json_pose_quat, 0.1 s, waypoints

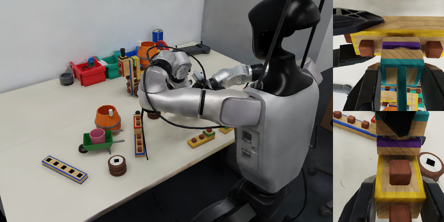R 320 35 93, 28 89 -37, 96 -21 20, 31. L 317 70 137, 41 -22 -88, 25 96 -13, 31. Camera -325 574 625, 67 -49 -57, -59 -81 0
{"right": {"position": [0.320, 0.035, 0.093], "rotation": [0.280, -0.610, -0.560, -0.486], "gripper": 0.031}, "left": {"position": [0.317, 0.070, 0.137], "rotation": [0.224, 0.109, 0.964, -0.091], "gripper": 0.031}}

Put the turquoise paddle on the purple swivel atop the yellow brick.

{"right": {"position": [0.321, 0.034, 0.093], "rotation": [0.274, -0.619, -0.554, -0.486], "gripper": 0.000}, "left": {"position": [0.318, 0.070, 0.137], "rotation": [0.225, 0.108, 0.964, -0.094], "gripper": 0.000}}
